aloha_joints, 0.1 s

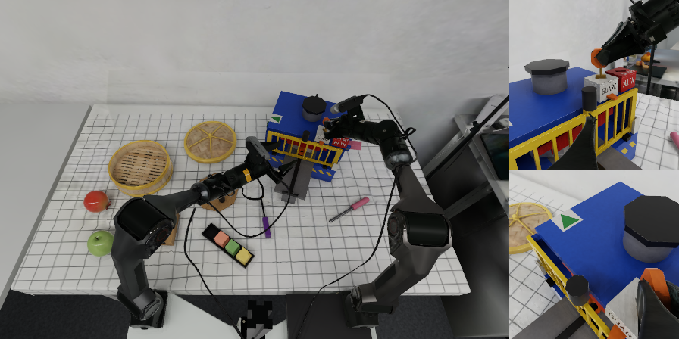R joints -4 100 -86 47 41 -61, 496 -231 267, 70 42 -57, 52 -86 1, 9. L joints -36 108 -65 34 -43 -24, 389 -87 247, 53 -85 -3, -85 -53 -2, 76. Camera -104 22 910, 55 -2 -84, 0 -100 2
[-0.625, 1.880, -1.131, 0.593, -0.756, -0.412, 0.76, -0.077, 1.741, -1.505, 0.818, 0.722, -1.064, 0.09]

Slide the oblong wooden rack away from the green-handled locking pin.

[-0.625, 1.880, -1.131, 0.593, -0.756, -0.412, 0.77, -0.073, 1.747, -1.478, 0.842, 0.701, -1.083, 0.00]
